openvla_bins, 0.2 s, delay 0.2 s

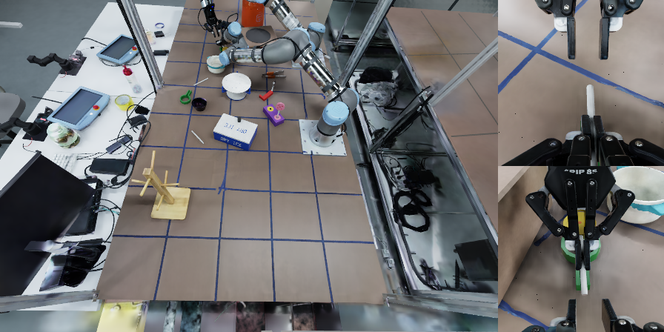R -240 -969 1569, 30 89 34, -88 40 -26, 27. L -201 -898 1562, -38 -21 90, 87 -41 27, 7. Camera 1014, 5 -47 -88

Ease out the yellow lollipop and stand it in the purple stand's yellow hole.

128 128 128 128 128 128 76 129 128 128 128 128 128 0
